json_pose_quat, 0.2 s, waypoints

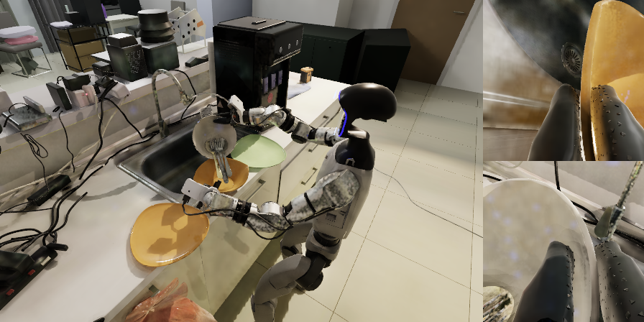R 493 -98 199, 96 24 -15, 27 -93 25, 8. L 426 128 50, 66 -63 -41, -18 -66 73, 7. Camera 20 682 683, 34 -72 -61, -91 -42 0
{"right": {"position": [0.493, -0.098, 0.199], "rotation": [0.002, 0.733, 0.188, 0.654], "gripper": 0.008}, "left": {"position": [0.426, 0.128, 0.050], "rotation": [0.408, 0.835, 0.072, 0.362], "gripper": 0.007}}

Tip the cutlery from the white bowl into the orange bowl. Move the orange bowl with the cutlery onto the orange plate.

{"right": {"position": [0.475, -0.080, 0.211], "rotation": [0.071, 0.692, 0.221, 0.684], "gripper": 0.000}, "left": {"gripper": 0.000}}
